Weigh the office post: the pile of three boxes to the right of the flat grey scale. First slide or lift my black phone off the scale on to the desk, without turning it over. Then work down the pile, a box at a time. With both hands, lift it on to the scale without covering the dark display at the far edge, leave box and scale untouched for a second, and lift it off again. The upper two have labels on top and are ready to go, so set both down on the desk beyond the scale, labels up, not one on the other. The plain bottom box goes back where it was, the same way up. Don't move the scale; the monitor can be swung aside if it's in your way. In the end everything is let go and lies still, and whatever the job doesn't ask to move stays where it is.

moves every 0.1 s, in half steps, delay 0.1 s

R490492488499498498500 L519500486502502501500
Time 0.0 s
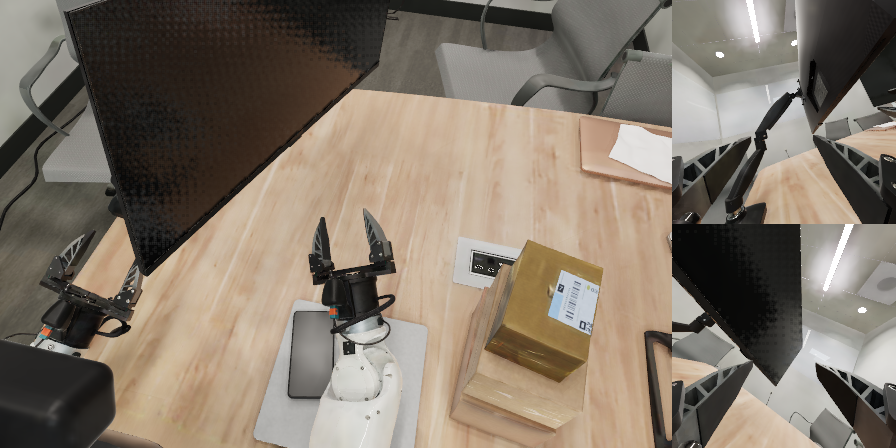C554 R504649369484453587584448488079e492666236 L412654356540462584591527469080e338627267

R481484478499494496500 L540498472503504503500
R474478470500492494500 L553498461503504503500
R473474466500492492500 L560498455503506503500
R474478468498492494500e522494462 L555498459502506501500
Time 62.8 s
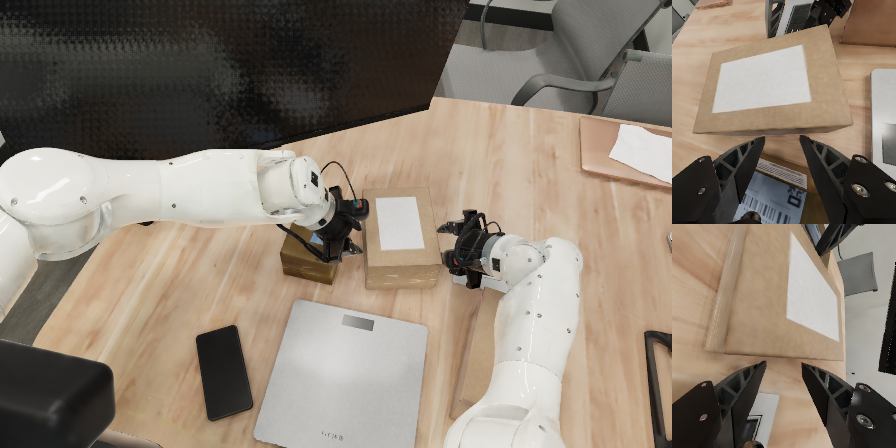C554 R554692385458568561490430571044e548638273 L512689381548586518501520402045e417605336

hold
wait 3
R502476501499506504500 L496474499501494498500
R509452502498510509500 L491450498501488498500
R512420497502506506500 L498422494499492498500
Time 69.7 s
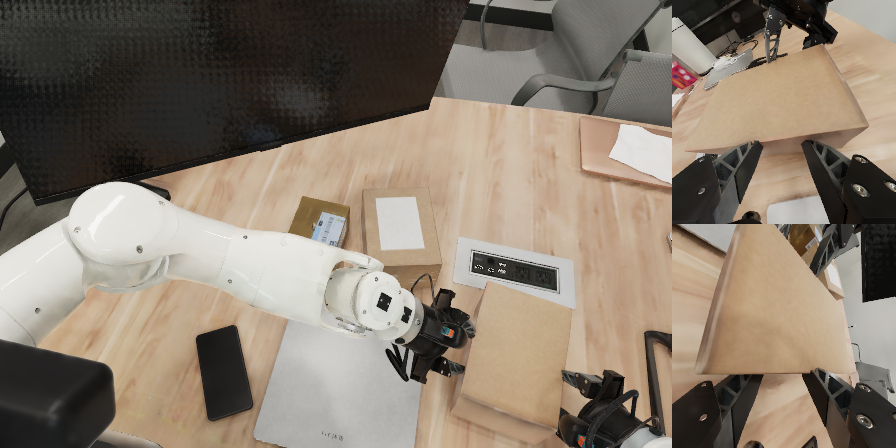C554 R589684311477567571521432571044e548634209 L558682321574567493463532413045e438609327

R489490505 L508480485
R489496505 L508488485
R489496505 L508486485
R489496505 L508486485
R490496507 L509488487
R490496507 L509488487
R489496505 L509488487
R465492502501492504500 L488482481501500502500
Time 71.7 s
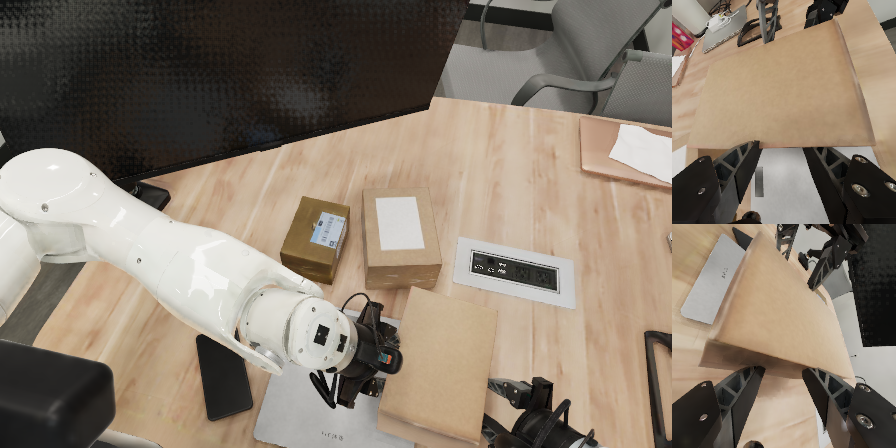C554 R555677304455560566516433572044e538632197 L523675313555583510470531410045e417604336

R424492495505486509500 L448484478504496505500
R422494496503486510500 L446488480504496505500
R415494496503484510500 L441488482504494507500e482468503
R422494496502486508500 L449488482502496506500e488454503
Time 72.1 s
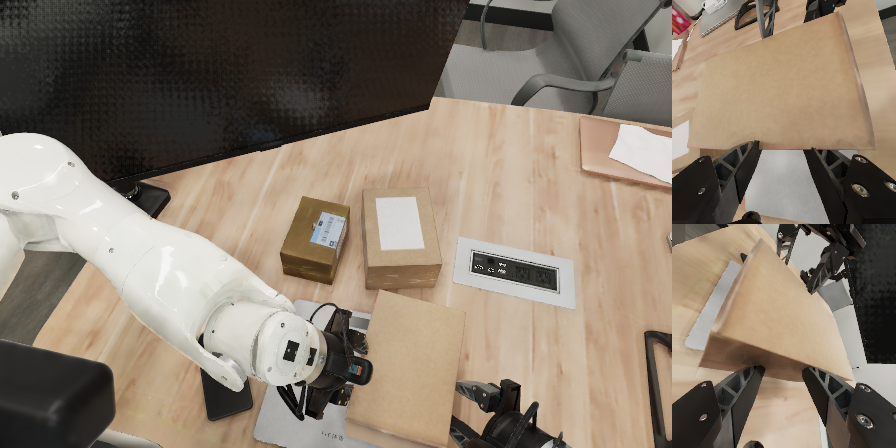C554 R542676303447557563514433573044e535632194 L510674310549586515473531409045e413599337

R420498498503486510500 L448492486504496505500
R415502500503484510500 L441498490503494503500
R435500500504486507500 L462496490e489460499
R453506503504490505500 L479504494502498499500e505454496
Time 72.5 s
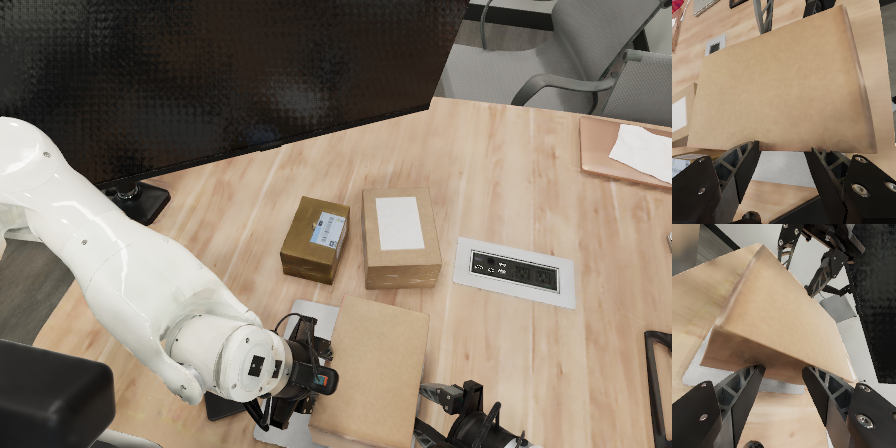C554 R530677302440554559512433573044e533633193 L497675308543589518475531408045e409594338

R457516504504492505500 L484512496
R465526502504494505500 L490524495
R478528502503496503500 L503526495e516496497
R485524505 L509522495e522490498
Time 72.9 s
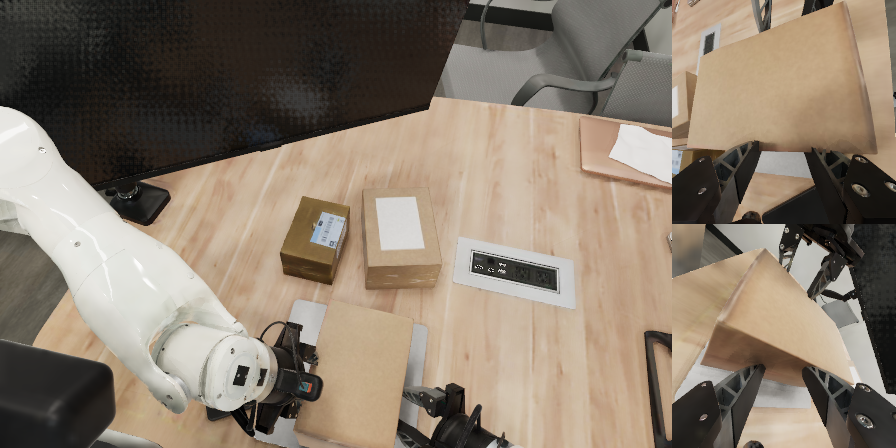C554 R525682302437553557510433573044e531635194 L492680308541589519475531408045e409590337

R488508503 L508506500501500498500
R492500502 L508498500500500500500
R498500501501500502500 L504494499
R504500499 L500494500
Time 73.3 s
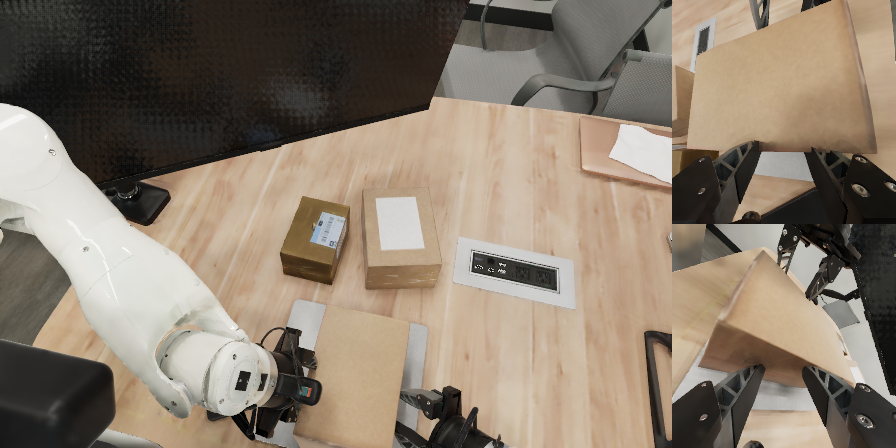C554 R525685302437552557510432573044e531636195 L492683308540590519475531408045e411589337

R508500500e515488500 L496494501e499480498
R510500499e517486501 L492496502e499478498
R510500497 L487498504
R510500497 L487500500
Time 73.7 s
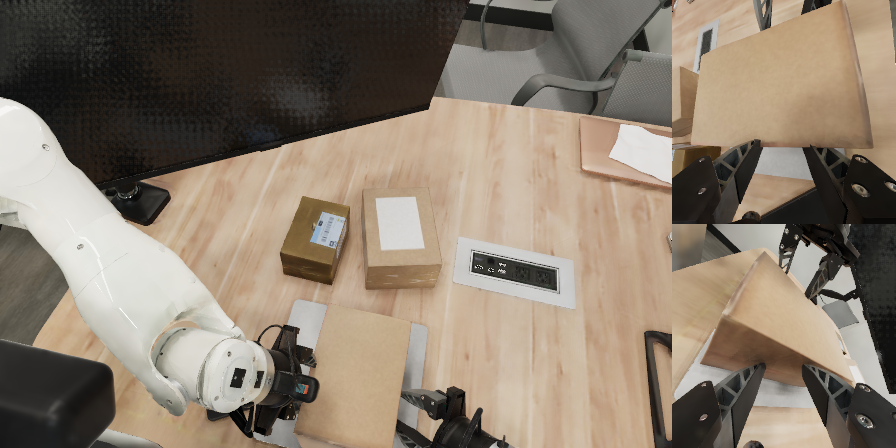C554 R526685302436552557511432573044e532635195 L491682308542589519476531408045e411586337

R512498499 L488498501
R510500499 L490498501
R506500500 L494498500
hold
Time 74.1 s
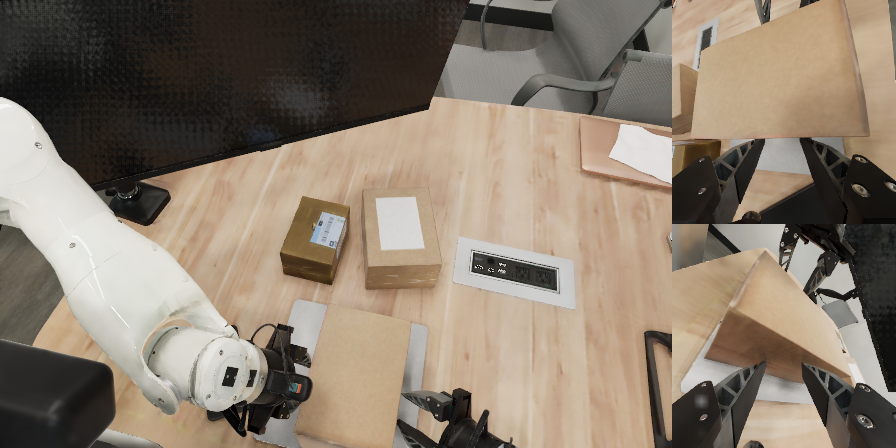C554 R528685301436551557511432573044e533634195 L489682308542589519475531408045e409586337

hold
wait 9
R490502503 L513502500
R481504508 L523504500
R473500508 L529500498
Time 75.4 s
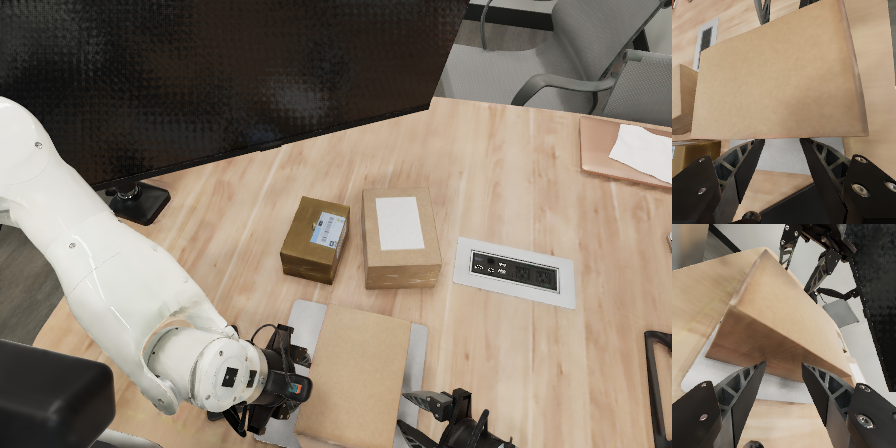C554 R528685301437552557511433573044e533634195 L490682308542589519475531408045e410586337

R473496506 L527498494499500498500
R480494504501498502500 L520494496
R482490503 L515492495501502496500
R484480503 L515480495
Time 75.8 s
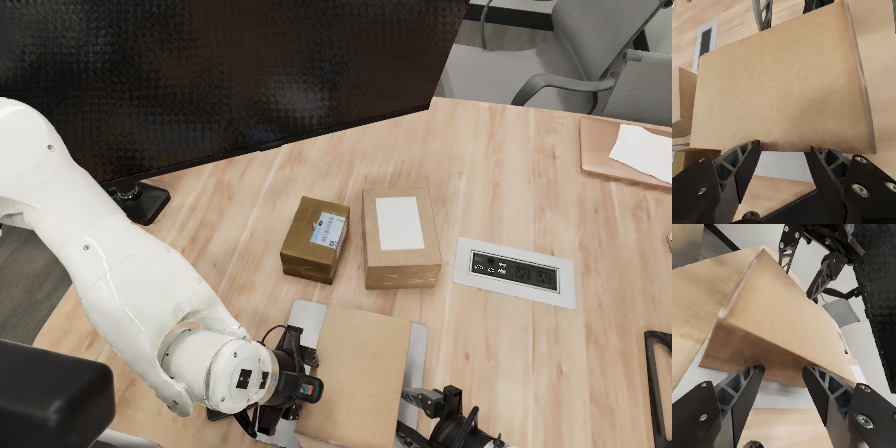C554 R525685302437553557511433573044e532635195 L492682308541589519475531408045e412586337

R484470501 L515468495
R484458503502496501500 L515456495
R484454501502496501500 L515450495
R484468501502496501500 L515464495
